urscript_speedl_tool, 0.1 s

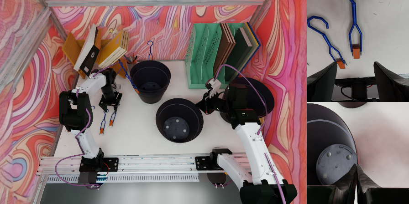R 216 646 363, -63 49 60, 75 19 63, 1. L -256 781 401, -1 99 -11, 99 -1 -16, 58. Camera 849, -1 86 50, 100 1 0

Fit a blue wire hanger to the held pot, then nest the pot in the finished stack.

speedl(in_tool([0.000, 0.000, 0.000, 0.00, 0.00, 0.00]), a=5) # right
rq_move(255) # right
speedl(in_tool([-0.011, -0.001, 0.040, 0.02, -0.19, -0.03]), a=5) # left
rq_move(96) # left
